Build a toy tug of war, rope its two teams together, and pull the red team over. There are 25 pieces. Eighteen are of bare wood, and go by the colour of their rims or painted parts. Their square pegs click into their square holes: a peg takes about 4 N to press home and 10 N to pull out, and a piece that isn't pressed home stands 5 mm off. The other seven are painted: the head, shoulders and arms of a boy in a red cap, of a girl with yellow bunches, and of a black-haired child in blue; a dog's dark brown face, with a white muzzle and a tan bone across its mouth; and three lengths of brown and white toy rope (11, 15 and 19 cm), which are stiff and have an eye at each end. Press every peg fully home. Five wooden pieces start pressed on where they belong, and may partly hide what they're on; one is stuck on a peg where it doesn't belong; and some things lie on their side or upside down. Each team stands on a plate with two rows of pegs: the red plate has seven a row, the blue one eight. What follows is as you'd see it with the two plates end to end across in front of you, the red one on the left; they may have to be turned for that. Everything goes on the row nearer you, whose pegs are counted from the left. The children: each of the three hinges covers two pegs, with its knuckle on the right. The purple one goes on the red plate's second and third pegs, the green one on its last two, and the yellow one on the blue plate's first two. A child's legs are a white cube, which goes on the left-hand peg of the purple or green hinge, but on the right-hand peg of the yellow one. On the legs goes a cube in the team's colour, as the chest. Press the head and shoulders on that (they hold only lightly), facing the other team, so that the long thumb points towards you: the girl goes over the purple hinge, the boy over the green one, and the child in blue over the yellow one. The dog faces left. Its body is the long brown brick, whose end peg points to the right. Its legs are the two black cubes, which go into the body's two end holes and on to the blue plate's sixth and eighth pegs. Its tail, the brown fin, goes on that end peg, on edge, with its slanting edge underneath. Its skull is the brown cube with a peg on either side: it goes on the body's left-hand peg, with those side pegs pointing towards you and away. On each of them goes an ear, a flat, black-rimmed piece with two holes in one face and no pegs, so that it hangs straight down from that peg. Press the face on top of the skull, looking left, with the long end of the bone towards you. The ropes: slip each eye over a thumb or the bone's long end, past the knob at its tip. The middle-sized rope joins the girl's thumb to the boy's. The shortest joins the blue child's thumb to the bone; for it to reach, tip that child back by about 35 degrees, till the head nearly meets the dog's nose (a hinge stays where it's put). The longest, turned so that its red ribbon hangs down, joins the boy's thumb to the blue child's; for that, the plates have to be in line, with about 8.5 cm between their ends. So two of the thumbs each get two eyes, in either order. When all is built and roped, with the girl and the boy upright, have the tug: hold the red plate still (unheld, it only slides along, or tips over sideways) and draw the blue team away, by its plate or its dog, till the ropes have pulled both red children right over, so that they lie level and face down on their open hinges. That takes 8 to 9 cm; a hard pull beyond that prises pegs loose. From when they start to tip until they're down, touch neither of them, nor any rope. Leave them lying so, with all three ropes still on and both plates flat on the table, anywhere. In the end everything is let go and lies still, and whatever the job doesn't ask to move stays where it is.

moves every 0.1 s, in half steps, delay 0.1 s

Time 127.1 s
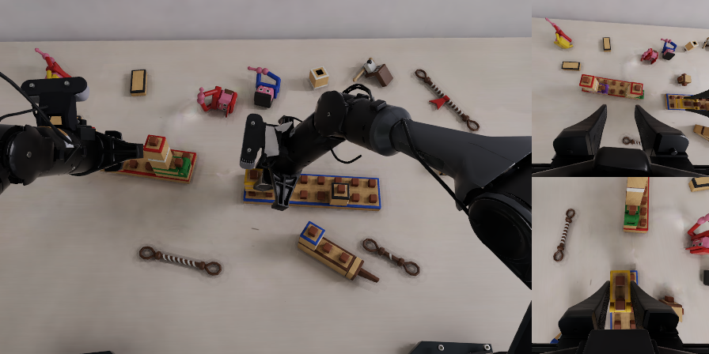C562 R495658334452587506508498600031 L438633332509584553600492496046

R492502496 L501478508508500497500
R492502496 L501478508509500497500
R492502496 L503478508508500499500
R492502496 L503478508508500499500
R492502496 L501478508508500497500
R492502496 L503478508509500497500
